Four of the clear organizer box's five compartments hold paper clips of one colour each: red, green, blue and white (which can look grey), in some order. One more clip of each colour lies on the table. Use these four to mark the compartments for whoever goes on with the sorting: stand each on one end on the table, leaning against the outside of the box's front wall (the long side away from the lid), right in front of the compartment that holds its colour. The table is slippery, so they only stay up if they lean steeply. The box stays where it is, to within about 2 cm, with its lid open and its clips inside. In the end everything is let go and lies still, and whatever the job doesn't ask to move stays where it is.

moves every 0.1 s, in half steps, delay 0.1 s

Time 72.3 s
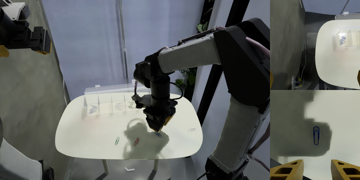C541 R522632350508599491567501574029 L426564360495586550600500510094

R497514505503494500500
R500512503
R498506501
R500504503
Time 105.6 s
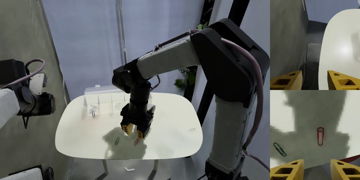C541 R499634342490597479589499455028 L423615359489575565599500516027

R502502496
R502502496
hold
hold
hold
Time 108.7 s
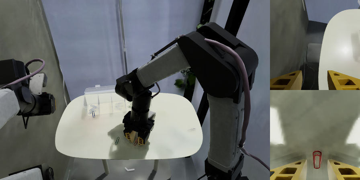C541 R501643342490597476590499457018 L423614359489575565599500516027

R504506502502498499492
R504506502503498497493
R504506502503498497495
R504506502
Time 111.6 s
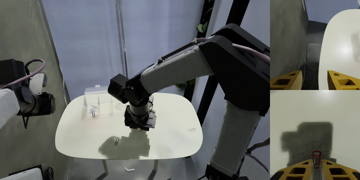C541 R506637356505595531598501482007 L423614359489575565599500516027

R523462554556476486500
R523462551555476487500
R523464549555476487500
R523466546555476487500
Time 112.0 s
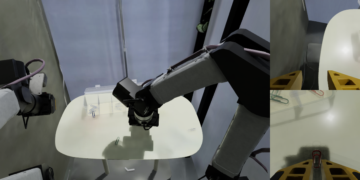C541 R507636364500583556600504494007 L423614359489575565599500516027

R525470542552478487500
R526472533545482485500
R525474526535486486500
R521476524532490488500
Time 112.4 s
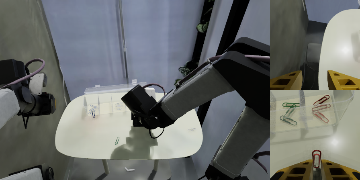C541 R509636368493568573600503506007 L423614359489575565599500516027

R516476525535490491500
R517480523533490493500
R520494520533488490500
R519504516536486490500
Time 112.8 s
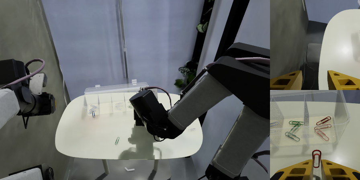C541 R509632373485550585599506514007 L423614359489575565599500516027

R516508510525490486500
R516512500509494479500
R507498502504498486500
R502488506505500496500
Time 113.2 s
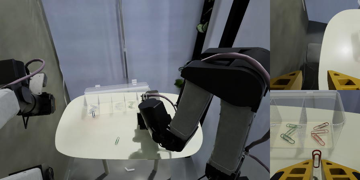C541 R511635373483544588598499519007 L423614359489575565599500516027

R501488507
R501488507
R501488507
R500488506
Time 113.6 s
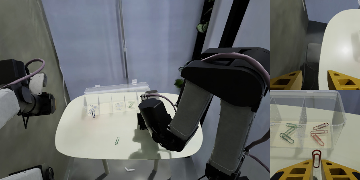C541 R511635373483544588598498520007 L423614359489575565599500516027

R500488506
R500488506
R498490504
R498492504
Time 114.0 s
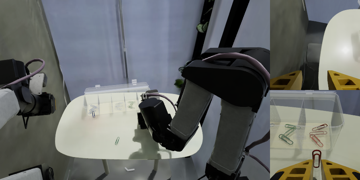C541 R511634374484543589598498519007 L423614359489575565599500516027

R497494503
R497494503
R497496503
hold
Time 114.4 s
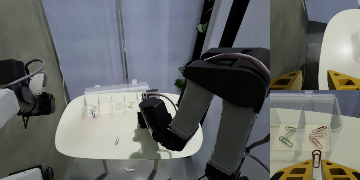C541 R511633374484542589598498519007 L423614359489575565599500516027

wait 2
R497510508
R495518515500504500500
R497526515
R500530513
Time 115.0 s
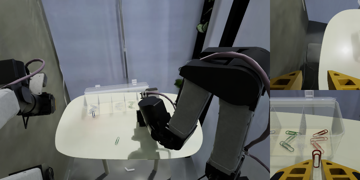C541 R510634376484541590598499517007 L423614359489575565599500516027

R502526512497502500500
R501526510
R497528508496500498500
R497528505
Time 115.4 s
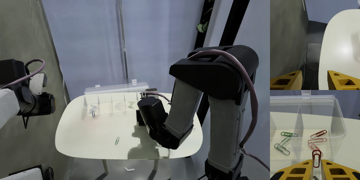C541 R511636378487541590599499515007 L423614359489575565599500516027

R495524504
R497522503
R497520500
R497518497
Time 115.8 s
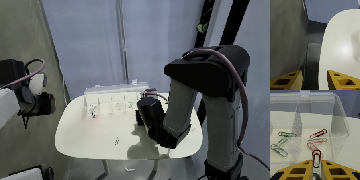C541 R510637380487541590599499514007 L423614359489575565599500516027

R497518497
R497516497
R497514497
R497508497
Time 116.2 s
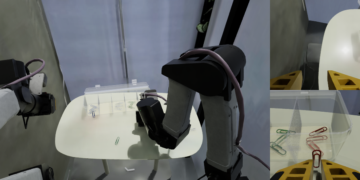C541 R510639379487542590599499515007 L423614359489575565599500516027

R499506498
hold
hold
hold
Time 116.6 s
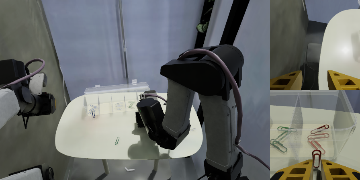C541 R510639379486542589599499516007 L423614359489575565599500516027

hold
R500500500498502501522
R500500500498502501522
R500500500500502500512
